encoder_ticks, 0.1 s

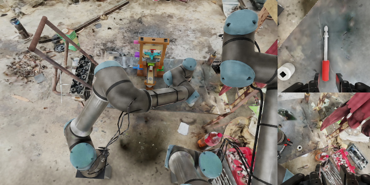R joints 79 -119 92 -78 -112 -172, 305 -329 499, 16 -41 -90, -40 -86 32, 41. L joints 32 -53 80 -125 -88 -11, 512 -246 76, 10 -10 -99, 73 68 0, 37. Camera -135 47 1015, 54 1 -84, 6 -100 2
2946,694,3094,1165,777,92,41,2411,1443,2961,626,1042,1925,37

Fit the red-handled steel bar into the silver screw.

2946,694,3094,1165,777,92,40,2409,1449,2957,628,1041,1926,37
